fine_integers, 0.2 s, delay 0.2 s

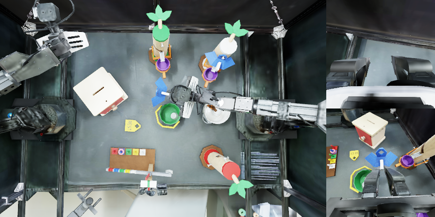R 98 -48 142, 23 77 -60, 97 -23 8, 9. L 296 306 204, 63 12 -77, 18 -98 -1, 34. Camera 2 -3 852, 6 -3 -100, 0 -100 3
9802,-4802,14210,-18842,-15473,-10135,907,29646,30579,20413,-28814,-2518,-10398,3376

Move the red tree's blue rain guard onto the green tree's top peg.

15080,-2824,15712,-24083,-8832,-13159,0,29640,30580,20395,-28804,-2541,-10383,3416
